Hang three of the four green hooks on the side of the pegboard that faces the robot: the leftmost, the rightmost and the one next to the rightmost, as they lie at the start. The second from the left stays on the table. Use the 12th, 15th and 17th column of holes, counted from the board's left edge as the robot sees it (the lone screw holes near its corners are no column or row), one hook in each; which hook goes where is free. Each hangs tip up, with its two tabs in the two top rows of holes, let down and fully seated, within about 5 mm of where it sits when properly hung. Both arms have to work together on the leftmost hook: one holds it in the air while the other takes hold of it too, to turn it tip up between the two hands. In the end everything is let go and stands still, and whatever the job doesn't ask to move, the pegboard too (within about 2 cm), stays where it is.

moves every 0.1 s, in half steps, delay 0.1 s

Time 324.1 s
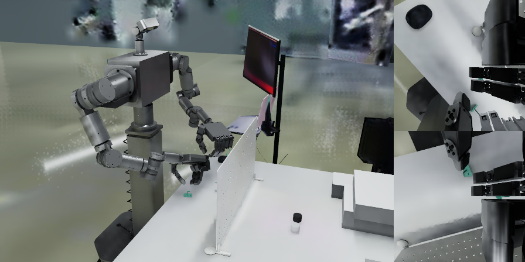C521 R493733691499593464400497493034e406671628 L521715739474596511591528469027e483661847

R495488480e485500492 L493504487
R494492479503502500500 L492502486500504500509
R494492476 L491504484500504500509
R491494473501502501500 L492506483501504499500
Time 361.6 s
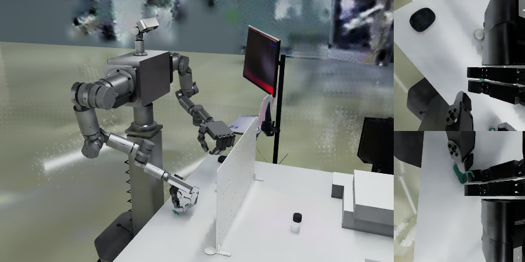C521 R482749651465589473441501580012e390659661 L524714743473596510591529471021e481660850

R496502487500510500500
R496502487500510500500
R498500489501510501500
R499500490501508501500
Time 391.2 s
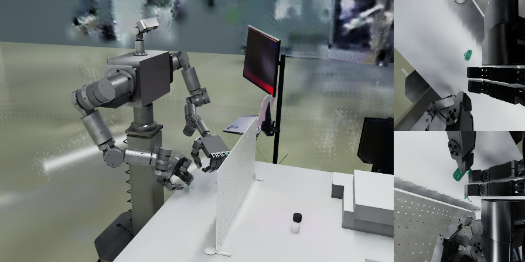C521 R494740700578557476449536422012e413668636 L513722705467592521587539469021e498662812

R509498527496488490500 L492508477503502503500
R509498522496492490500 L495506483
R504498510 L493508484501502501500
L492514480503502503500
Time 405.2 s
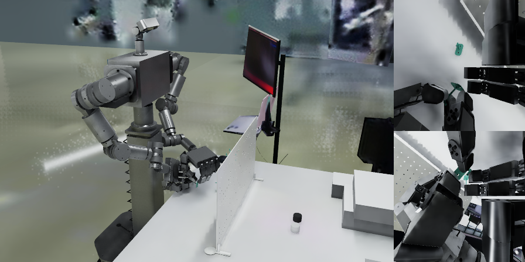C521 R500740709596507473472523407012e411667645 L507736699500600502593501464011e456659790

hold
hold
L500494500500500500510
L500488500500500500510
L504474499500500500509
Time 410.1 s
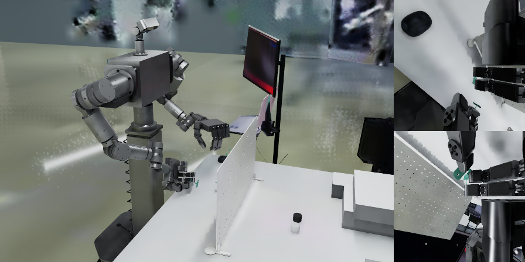C521 R500740709596507473472523407012e411667645 L523712760493598482593500464041e451661842

L503502524499500501500e493502493
L502502517
L504500516
L502500517
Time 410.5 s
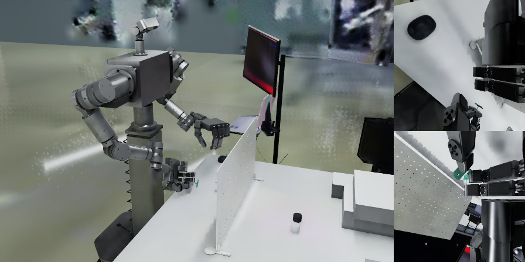C521 R500740709596507473472523407012e411667645 L523713764492598482593501464041e451661842

L502502517
L501502516499500501500e496504490
L502502514e496506487
L504502513
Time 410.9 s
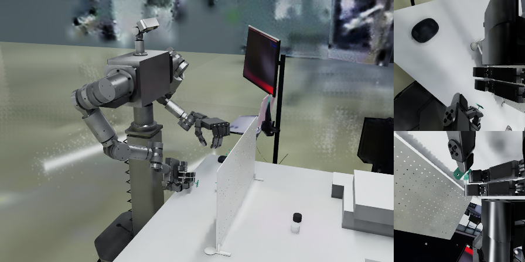C521 R500740709596507473472523407012e411667645 L524713767491598481593501464041e451661843

L502500511
L501500510
L501502510497500500500
L500502508
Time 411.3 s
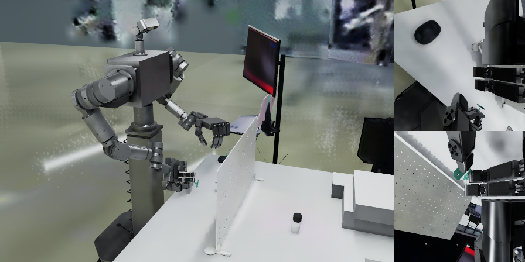C521 R500740709596507473472523407012e411667645 L524713769491598480593501464041e451661842

L501500507e496504490
L501500507e495504489
L504502507
L501500504
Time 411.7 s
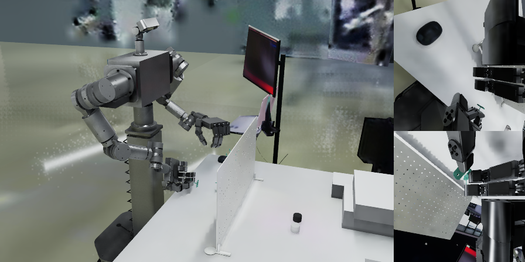C521 R500740709596507473472523407012e411667645 L524713771491598480593501464041e451662842

L500500506
L500500506
L501500504
L501500504
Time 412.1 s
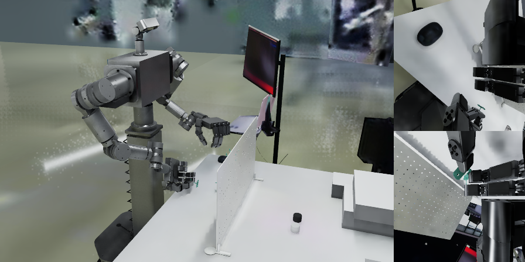C521 R500740709596507473472523407012e411667645 L524713772491598480593501464041e451662842

L500500506
L500500506
L501500504e499504490
L501500504e499504490
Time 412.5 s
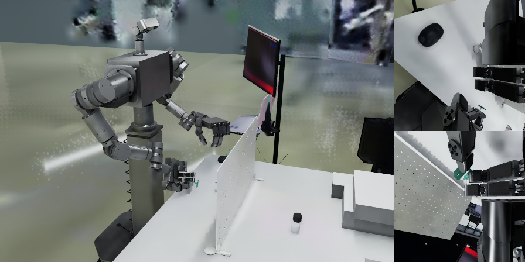C521 R500740709596507473472523407012e411667645 L524713773491598480593501464041e451662842

L501500504
L501500504
hold
hold
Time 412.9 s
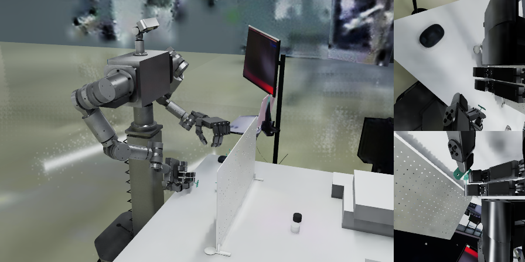C521 R500740709596507473472523407012e410667645 L525713774491598480593501464041e451662841

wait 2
R502464496
R504426493497498497500
R509416489495498494500
R510416488
R515414486497498497500
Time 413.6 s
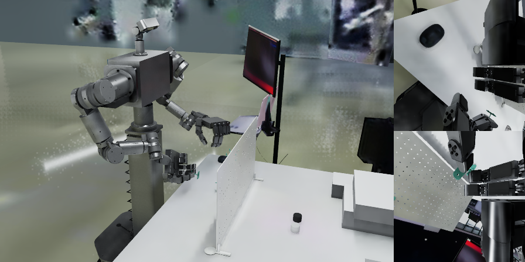C521 R502725708597504475475521406012e405668644 L525713774491598480593501464041e451662841

R519416485496496496500
R523416481497496494500
R528418480497498494500
R532420476495498494500
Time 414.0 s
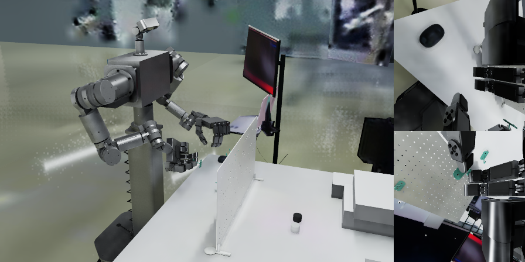C521 R506706704597501477478519404012e406668642 L525713774491598480593501464041e451662841

R535422476496496496500e542500480
R545426472496498496500e553498475
R548428469496498493500
R551434466496496493500
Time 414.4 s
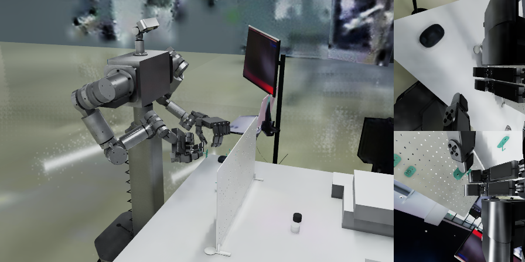C521 R514691698598497479480516403012e415667639 L525713774491598480593501464041e451662841

R555438465495496494500
R563444462495498494500
R566450463496498496500
R548468472
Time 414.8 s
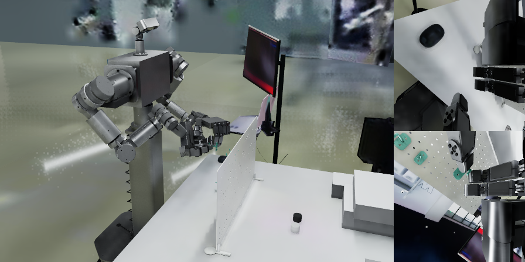C521 R527680690598493482483513402012e427664635 L525713774491598480593501464041e451662841

R530484483497498497500
R525492485e525490480
R523490487
R522492485497500497500
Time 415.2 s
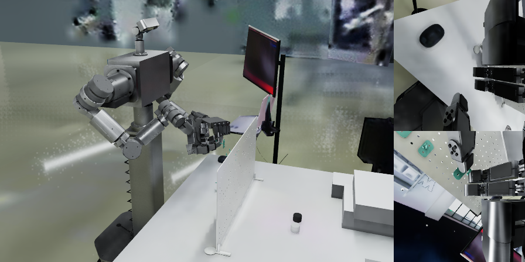C521 R533676687598492483484513402012e434661632 L525713774491598480593501464041e451662841

R520492489
R517494489
R516494491
R516496493
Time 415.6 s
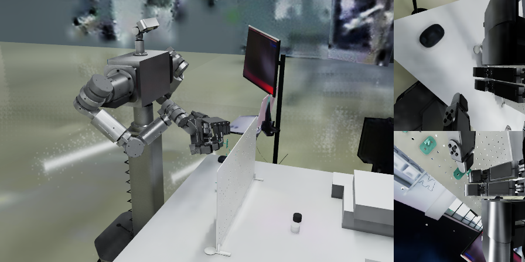C521 R536675685598491483484512402012e437659631 L525713774491598480593501464041e451662841

R513498493499498499500
R513498493
R511498495
R509498495
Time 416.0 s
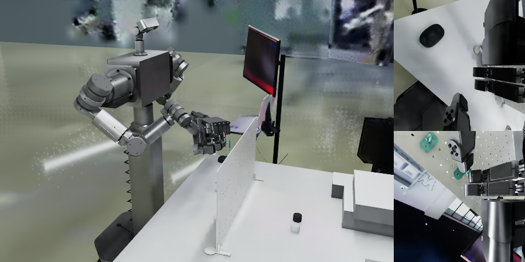C521 R539675683598490484485511402012e439658630 L525713774491598480593501464041e451662841

R509498495
R509498495
R507498496
R506500497
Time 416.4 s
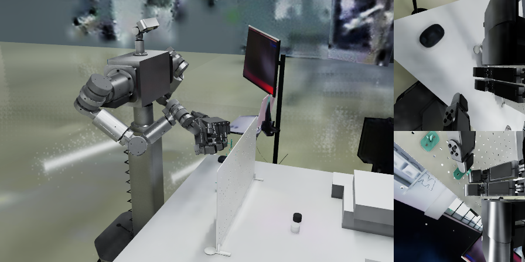C521 R540675683598490484485511402012e441657629 L525713774491598480593501464041e451662841

R506500497499500499500
R506500497
R506498497e506496489
R504498499e506496489
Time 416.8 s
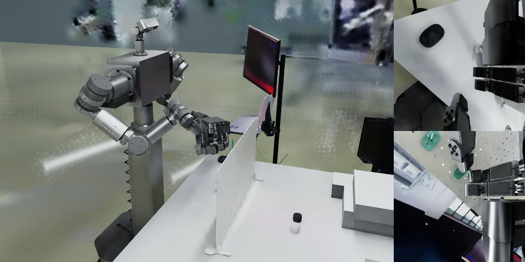C521 R542674682598490484485511402012e441657629 L525713774491598480593501464041e451662841

R504500496
R503500497
R503500497
R504498499
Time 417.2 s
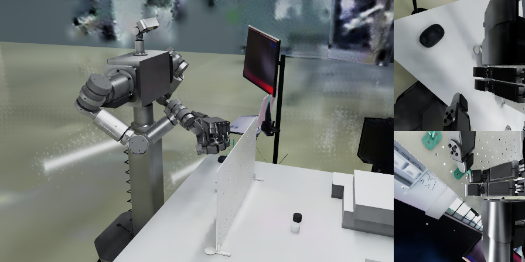C521 R543674681598489484485511402012e442656628 L525713774491598480593501464041e451662841

R506498497
R506500497
R504500499499498499500
R503498497
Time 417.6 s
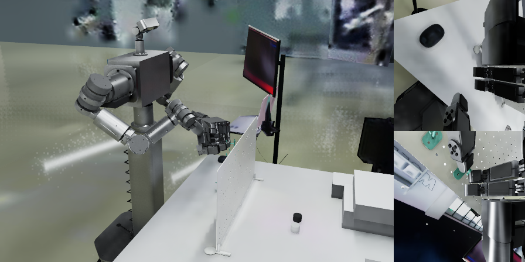C521 R544674681598489485486511402012e443655627 L525713774491598480593501464041e451662841

R503500497
hold
hold
hold
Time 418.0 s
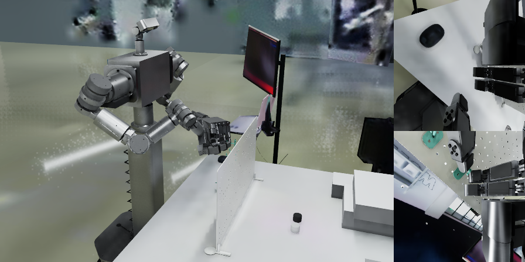C521 R544674680598489485486511402012e444655627 L525713774491598480593501464041e451662841

hold
R503502497
R509502495
R509504495
R507502496499502499500
R506502495
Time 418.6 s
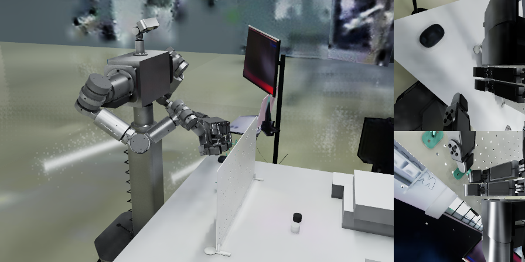C521 R546674679598488485486511402012e444655627 L525713774491598480593501464041e451662841

R506504495
R507504496
R506502497
R506500497
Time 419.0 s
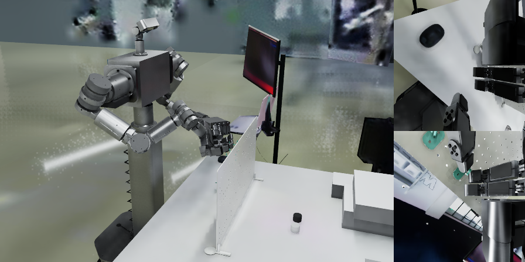C521 R547675678598488484485510402012e445654626 L525713774491598480593501464041e451662841

R506500497
R503502497
R503502497
R504502499
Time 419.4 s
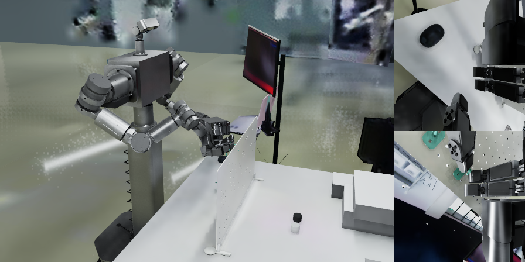C521 R548675678598488484485510402012e445654626 L525713774491598480593501464041e451662841

R504500499500500497500
R503500497
R503502497
R504502499e501498513
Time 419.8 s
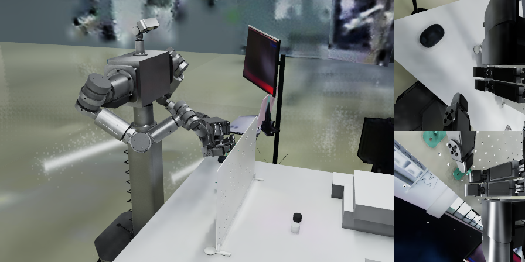C521 R549675677598487484485510402012e445653626 L525713774491598480593501464041e451662841

R504500499e501498513
R503500500
R504500499
hold
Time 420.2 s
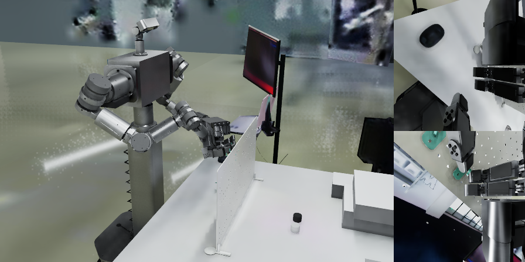C521 R549676677598487484485509402012e446653627 L525713774491598480593501464041e451662841

hold
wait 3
R503500500
R503498500
R504498499
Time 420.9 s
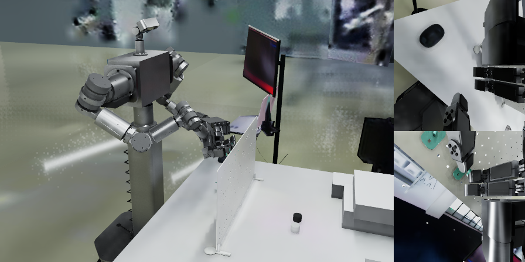C521 R550676677598487484485510402012e446653627 L525713774491598480593501464041e451662841

R506498500
R506498500
hold
hold
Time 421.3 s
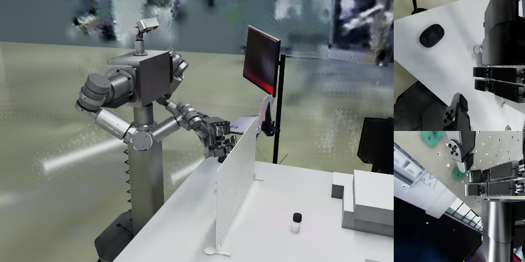C521 R551676677598487484485510402012e447652627 L525713774491598480593501464041e451662841

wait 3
R504500499
R504500499
hold
hold
